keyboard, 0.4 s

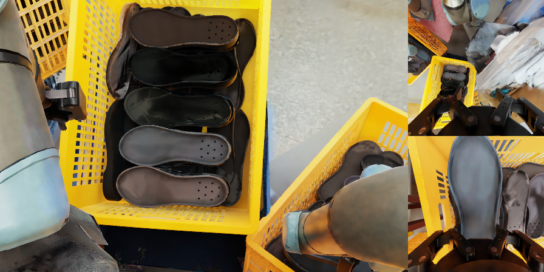R 363 1051 466, 8 99 -8, 69 0 73, 83. L -219 423 366, -22 88 41, -97 -15 -18, 88. Camera 1457, 0 78 63, 100 0 0

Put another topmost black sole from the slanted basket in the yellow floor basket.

R> f41 x18
